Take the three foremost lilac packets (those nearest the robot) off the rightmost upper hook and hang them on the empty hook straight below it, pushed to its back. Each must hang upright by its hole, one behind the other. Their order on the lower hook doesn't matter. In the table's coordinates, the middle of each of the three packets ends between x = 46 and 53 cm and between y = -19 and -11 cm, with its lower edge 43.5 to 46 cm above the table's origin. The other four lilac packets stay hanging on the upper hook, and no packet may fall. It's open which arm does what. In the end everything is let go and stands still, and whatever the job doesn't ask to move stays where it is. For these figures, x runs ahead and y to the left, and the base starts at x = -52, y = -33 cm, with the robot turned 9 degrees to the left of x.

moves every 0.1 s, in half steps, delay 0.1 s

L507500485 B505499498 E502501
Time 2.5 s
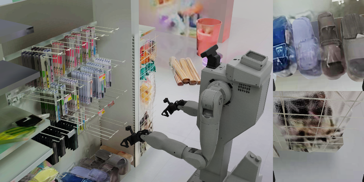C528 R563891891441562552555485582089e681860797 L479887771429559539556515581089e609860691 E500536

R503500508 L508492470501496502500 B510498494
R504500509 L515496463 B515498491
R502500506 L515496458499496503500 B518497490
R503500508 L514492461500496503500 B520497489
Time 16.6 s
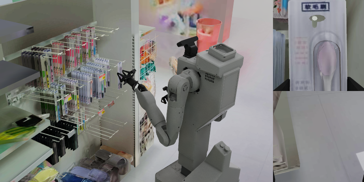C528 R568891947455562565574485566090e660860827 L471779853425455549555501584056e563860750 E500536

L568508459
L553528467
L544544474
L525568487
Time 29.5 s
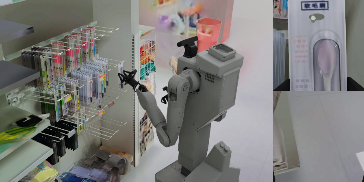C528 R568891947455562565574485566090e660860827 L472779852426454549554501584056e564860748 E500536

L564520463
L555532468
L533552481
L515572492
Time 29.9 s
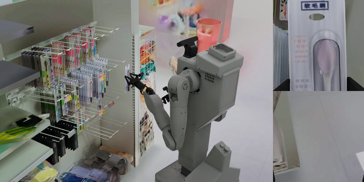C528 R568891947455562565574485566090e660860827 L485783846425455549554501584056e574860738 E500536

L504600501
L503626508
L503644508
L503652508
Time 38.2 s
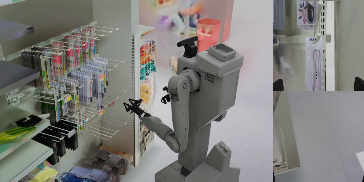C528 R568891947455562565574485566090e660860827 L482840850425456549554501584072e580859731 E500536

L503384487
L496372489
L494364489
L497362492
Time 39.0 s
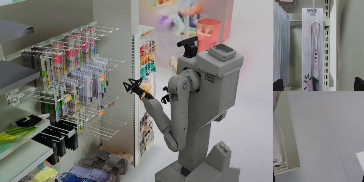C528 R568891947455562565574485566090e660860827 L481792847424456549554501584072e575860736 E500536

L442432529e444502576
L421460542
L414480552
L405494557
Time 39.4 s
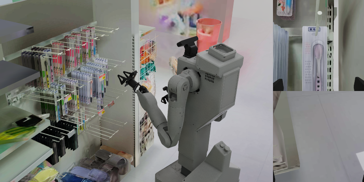C528 R568891947455562565574485566090e660860827 L469781852425455548554500584072e563860749 E500536

L400496559
L406494556
L411492550
L432494538
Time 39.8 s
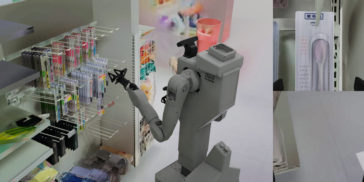C528 R568891947455562565574485566090e660860827 L450782864424456548554500584072e551858762 E500536

L448494532
L466496521
L478498513
L489500506
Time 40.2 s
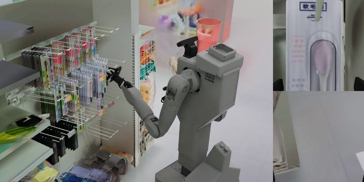C528 R568891947455562565574485566090e660860827 L440781869424456548554500584072e543855768 E500536

L496500502
hold
hold
L500500500502500501475
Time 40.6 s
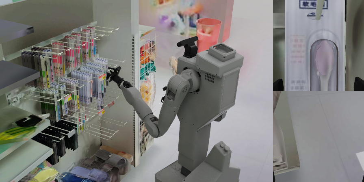C528 R568891947455562565574485566090e660860827 L439781870424456548554500584072e543854769 E500536

L500500500502500501475
L499502502500500500486
L499502502500500500492
L500502500500500500492
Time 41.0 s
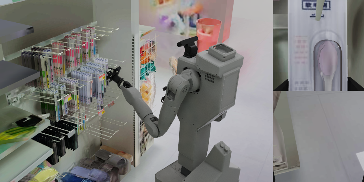C528 R568891947455562565574485566090e660860827 L439781870425455548554500584056e543854769 E500536

L500502500500500500492
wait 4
L519498493
L539498489
L562500472
L576504462
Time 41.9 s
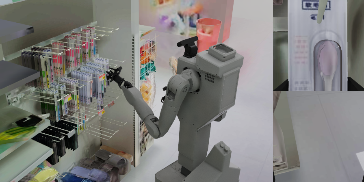C528 R568891947455562565574485566089e660860827 L443780867425455548554500584056e545855766 E500536

L584504456
L583506453
L582502452
L580502451
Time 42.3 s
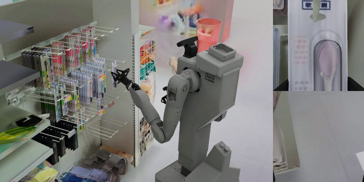C528 R568891947455562565574485566089e660860827 L459780859425454549554501584056e555859757 E500536

L581502454
L582502452
L575504457
L567506457
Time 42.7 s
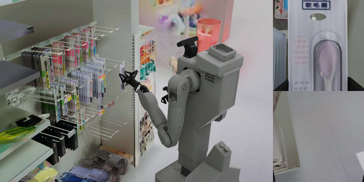C528 R568891947455562565574485566089e660860827 L474780851426454549554501584056e566861747 E500536

L552526468
L540542476
L522566490
L510582498
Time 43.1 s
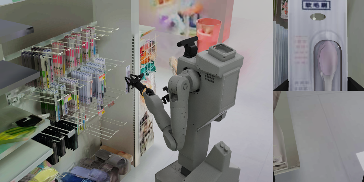C528 R568891947455562565574485566089e660860827 L484785845425454548554500584056e575860737 E500536

L503610505
L505628507
L503642508
L502644507
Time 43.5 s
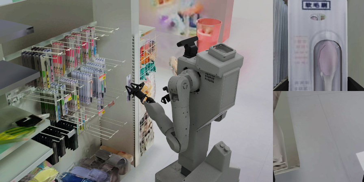C528 R568891947455562565574485566089e660860827 L485807846425454548554499584056e581859731 E500536

L503636505
L505632507
L505612507
L503596508
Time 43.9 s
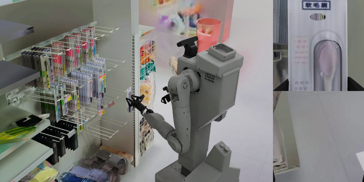C528 R568891947455562565574485566089e660860827 L485834847425455548554500584056e583859729 E500536

L498572509
L494556510
L476526521
L462504528
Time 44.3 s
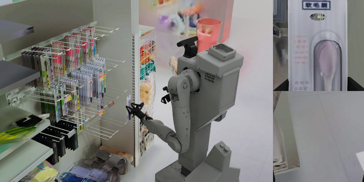C528 R568891947455562565574485566089e660860827 L484850848425456549554501584056e582859730 E500536

L461484527
L466478523
L477482514
L485486511
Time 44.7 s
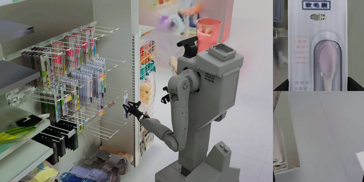C528 R568891947455562565574485566089e660860827 L478848853425455548554500584056e577860736 E500536

L488490508
L490494505
L493494505
L497496503
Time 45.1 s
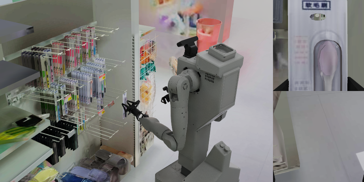C528 R568891947455562565574485566089e660860827 L476847854425455548554500584056e576860737 E500536

hold
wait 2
L493494505
L488492508
L484490510
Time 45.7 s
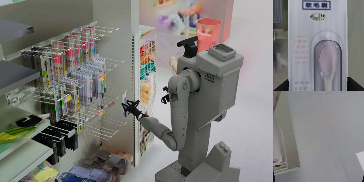C528 R568891947455562565574485566089e660860827 L476846855425455548554500584056e575860738 E500536

L485488508
L485494508
L486498507
L485500508
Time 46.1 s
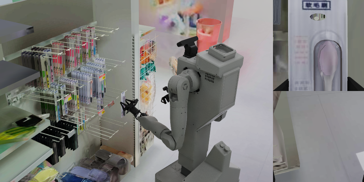C528 R568891947455562565574485566089e660860827 L473845857425455548554500584056e573861740 E500536

L485498508
L486498509
L489496506
L495498503
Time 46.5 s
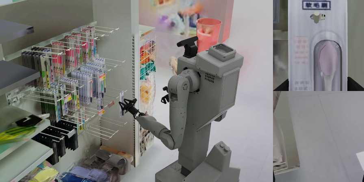C528 R568891947455562565574485566089e660860827 L470845858425455548554500584056e571861742 E500536

hold
hold
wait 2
L482500505
L465500512
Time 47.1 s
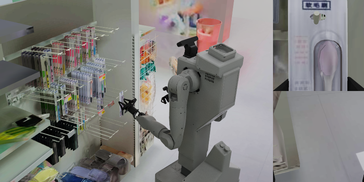C528 R568891947455562565574485566089e660860827 L469845859425455548554500584056e570861743 E500536

L439496527
L424494537
L417494547
L417494547
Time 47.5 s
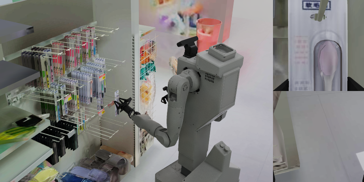C528 R568891947455562565574485566089e660860827 L458846864425455548554500584056e562860750 E500536

L417494547
L415496545
L419494544
L423496542
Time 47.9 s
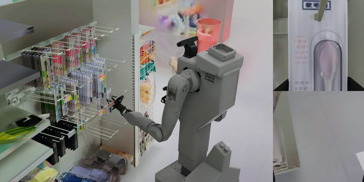C528 R568891947455562565574485566089e660860827 L442846873425455548554500584056e550857762 E500536

L441494534
L455494527
L468498515
L476504509
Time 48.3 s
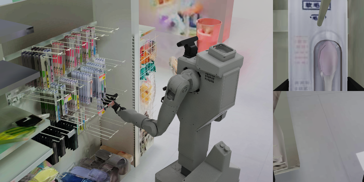C528 R568891947455562565574485566089e660860827 L430845879425455548554500584056e541854770 E500536

L489502501500500500519
L497500500500500500519
L500500500500500500513
hold
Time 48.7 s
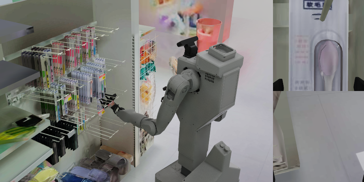C528 R568891947455562565574485566089e660860827 L428846879425455548554500584072e540853772 E500536

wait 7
L521506489
L540512479
L575514460
L598520445
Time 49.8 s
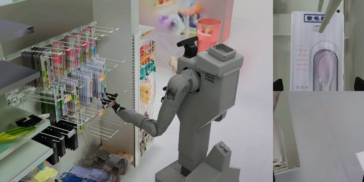C528 R568891947455562565574485566089e660860827 L432844877425454548554500584073e543854768 E500536

L611520438
L582516458
L584512459
L558502471
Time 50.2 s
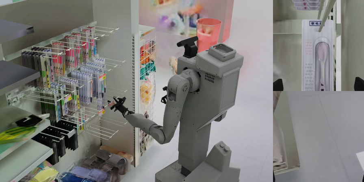C528 R568891947455562565574485566089e660860827 L449847867425455549554501584073e556859754 E500536

L577498461
L593508449
L600506450
L589518456
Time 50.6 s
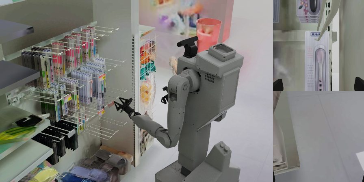C528 R568891947455562565574485566089e660860827 L464845859426453548554501584073e566861745 E500536

L556512467
L538502478
L515496489
L505498497
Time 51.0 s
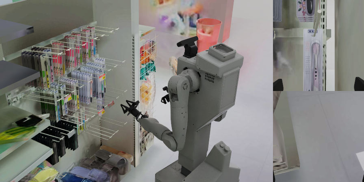C528 R568891947455562565574485566089e660860827 L476847854425455549555501584073e575860737 E500536

hold
hold
hold
hold
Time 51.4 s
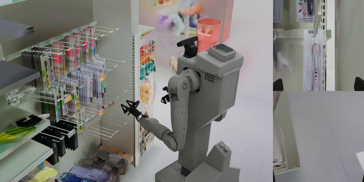C528 R568891947455562565574485566089e660860827 L476847853425455549555501584073e576860736 E500536

hold
hold
hold
hold
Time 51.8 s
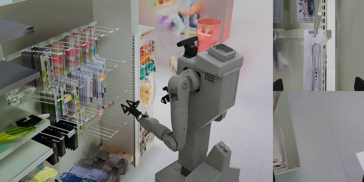C528 R568891947455562565574485566089e660860827 L476847854425455549554501584073e576860736 E500536

hold
hold
hold
hold
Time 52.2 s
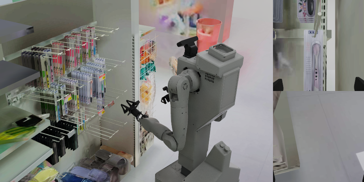C528 R568891947455562565574485566089e660860827 L476847854425455549554501584073e576860736 E500536

done
